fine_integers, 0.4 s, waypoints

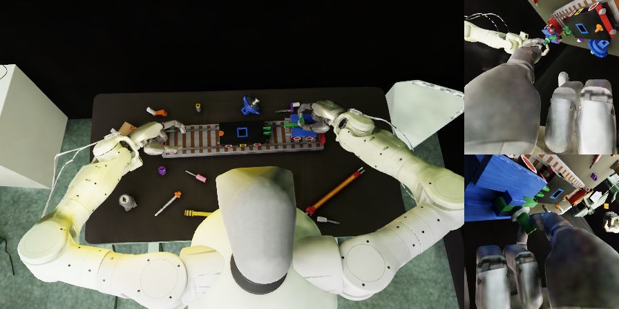R 498 -205 161, 6 64 -77, -100 9 0, 12, tips -28 -86 195, -25 -103 195, -15 -76 100, 4 -80 92, 22 -87 79. L 427 208 229, -17 -84 -52, 98 -16 -6, 44, tips -37 79 197, -36 133 197, -12 79 97, 5 80 91, 24 86 80. Camera 3 52 1301, 32 -1 -95, -7 -100 -1
49765,-20540,16109,-17263,18819,6241,1239,-2802,-8648,19466,-2543,-10312,19505,-1542,-7560,9951,375,-8017,9219,2206,-8714,7905,42740,20792,22860,17425,15314,-10364,4393,-3706,7900,19689,-3631,13268,19672,-1223,7910,9742,529,8026,9117,2449,8561,8035

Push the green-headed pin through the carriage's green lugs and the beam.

50019,-18780,14461,-17651,18554,6382,0,-2836,-8574,19510,-2559,-10360,19529,-1542,-7559,9952,376,-8016,9220,2206,-8714,7905,41900,19852,22306,18210,14853,-10085,4314,-3706,7900,19690,-3631,13269,19672,-1222,7908,9744,529,8026,9117,2449,8561,8035
